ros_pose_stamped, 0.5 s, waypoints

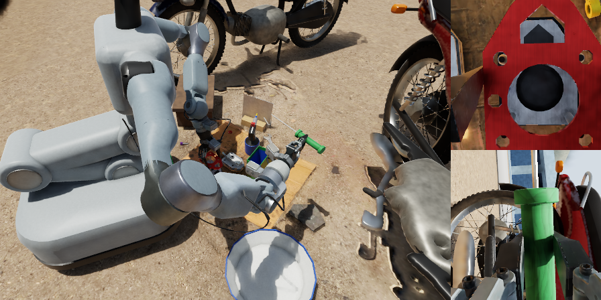R 485 -313 466, 86 50 7, -6 -3 100, 22. L 232 -13 133, 14 -26 -96, -89 -45 -1, 82. Camera -20 -871 1109, 24 66 -71, 94 -35 0
right_pose: {position: {x: 0.4847, y: -0.3132, z: 0.4664}, orientation: {x: 0.338, y: 0.591, z: 0.635, w: 0.365}}
right_gripper: {position: 0.0220}
left_pose: {position: {x: 0.2322, y: -0.0125, z: 0.1329}, orientation: {x: 0.842, y: -0.519, z: 0.128, w: 0.074}}
left_gripper: {position: 0.0818}

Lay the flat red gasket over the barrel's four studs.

right_pose: {position: {x: 0.4850, y: -0.3133, z: 0.4663}, orientation: {x: 0.335, y: 0.591, z: 0.637, w: 0.365}}
right_gripper: {position: 0.0006}
left_pose: {position: {x: 0.2311, y: -0.0112, z: 0.1198}, orientation: {x: 0.841, y: -0.520, z: 0.128, w: 0.075}}
left_gripper: {position: 0.0412}
